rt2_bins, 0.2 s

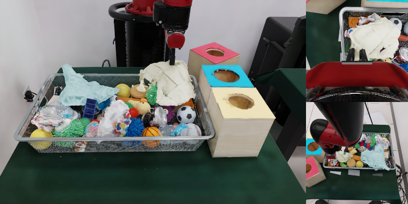R 483 55 159, 1 0 -100, 100 0 1, 10. Camera 1177 -68 521, -79 8 -61, 7 100 4

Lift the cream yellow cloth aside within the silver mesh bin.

0 125 129 124 128 128 128 255
